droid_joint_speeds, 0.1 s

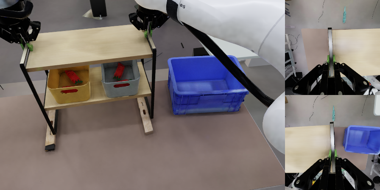R joints 16 11 12 -73 -10 98 26, 612 -140 384, 30 1 -95, 4 -100 1, 13. L joints -24 4 9 -80 3 95 -17, 597 257 382, 19 2 -98, 4 -100 -1, 13. Camera -69 -11 806, 68 -11 -73, -16 -99 0

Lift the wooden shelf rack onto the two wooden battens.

[0.04, -0.17, 0.03, -0.22, 0.01, 0.04, 0.09, 1.00, 0.00, -0.23, -0.01, -0.28, 0.04, 0.04, 0.00, 1.00]
